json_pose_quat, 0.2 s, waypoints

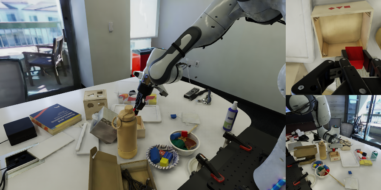R 625 42 150, 18 29 -94, -82 57 2, 30. Camera 31 519 634, 67 -59 -46, -65 -76 3
{"arm": {"position": [0.625, 0.042, 0.150], "rotation": [0.150, -0.455, 0.873, 0.091], "gripper": 0.030}}

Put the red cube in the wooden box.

{"arm": {"position": [0.641, 0.049, 0.126], "rotation": [0.143, -0.487, 0.857, 0.087], "gripper": 0.000}}
